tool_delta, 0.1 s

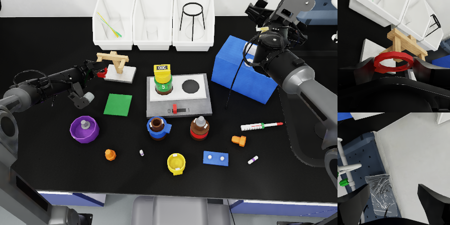R 275 416 529, 38 25 89, -85 -29 44, 86. L -271 596 504, 57 43 70, 70 -70 -13, 63. Camera 697, -4 87 48, 100 4 0

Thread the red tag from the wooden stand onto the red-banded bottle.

R500500500500500500501 L494499491499501499459
